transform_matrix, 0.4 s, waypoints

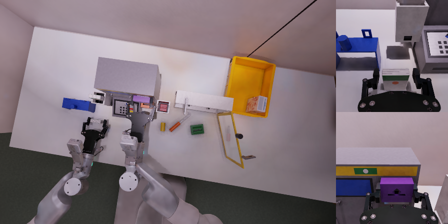R 656 53 210, 100 1 -1, 1 -100 0, 55. L 556 256 49, 94 0 -34, 0 -100 0, 61. Camera 605 -44 812, 5 1 -100, 14 -99 0
right matrix: 0.008 0.006 1.000 0.656 0.004 -1.000 0.006 0.053 1.000 0.004 -0.009 0.210; gripper: 0.055
left matrix: 0.338 0.002 0.941 0.556 -0.001 -1.000 0.002 0.256 0.941 -0.001 -0.338 0.049; gripper: 0.061

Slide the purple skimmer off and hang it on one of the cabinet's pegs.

right matrix: -0.004 0.006 1.000 0.641 -0.003 -1.000 0.006 0.052 1.000 -0.003 0.004 0.256; gripper: 0.045
left matrix: 0.338 0.000 0.941 0.556 -0.001 -1.000 0.000 0.257 0.941 -0.001 -0.338 0.050; gripper: 0.062
